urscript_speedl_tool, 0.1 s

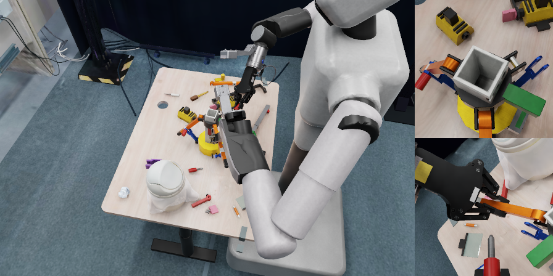R 114 864 787, -32 56 -76, -55 54 64, 15. L 43 937 687, -17 88 45, 97 7 22, 12. Camera 1121, 0 80 60, 100 0 0

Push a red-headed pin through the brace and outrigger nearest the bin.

speedl(in_tool([0.000, 0.000, 0.000, 0.00, 0.00, 0.00]), a=5) # right
rq_move(255) # right
speedl(in_tool([0.004, -0.001, 0.001, 0.00, 0.00, 0.00]), a=5) # left
rq_move(255) # left
